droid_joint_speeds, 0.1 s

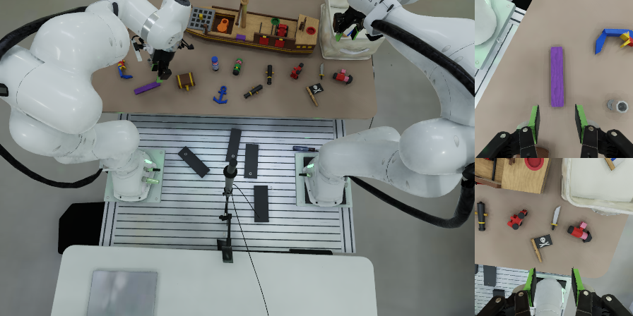R joints 18 -30 -11 -131 -6 100 2, 389 -380 252, 0 0 -100, 17 -99 0, 48. L joints 14 -13 -42 -142 9 110 -146, 333 301 66, -22 45 -87, 90 44 0, 48. Camera -240 -26 1003, 25 0 -97, 3 -100 1

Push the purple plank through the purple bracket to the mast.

[0.00, 0.01, 0.00, 0.01, 0.00, -0.01, 0.00, 0.45, 0.04, 0.08, 0.02, -0.22, 0.04, 0.31, -0.01, 0.45]
